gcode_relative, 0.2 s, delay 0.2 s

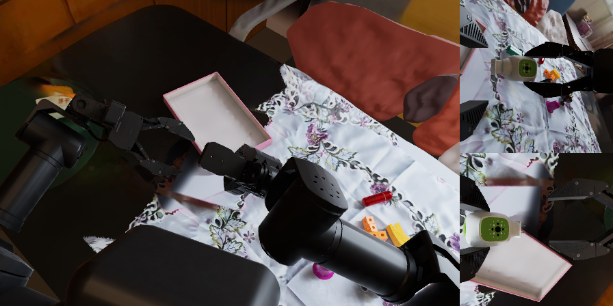R 447 71 140, 42 45 -79, 90 -9 43, 50. L 444 187 135, 16 -88 -46, -91 5 -41, 73. Camera 25 -70 876, 52 19 -83, 34 -94 0

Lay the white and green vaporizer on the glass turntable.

T1 G91 G1 X-0.1 Y-0.6 Z0.0 A0.0 B0.0 C0.0 S7.1
T2 G91 G1 X-0.2 Y-9.0 Z-0.5 A0.0 B0.0 C0.1 S73.3
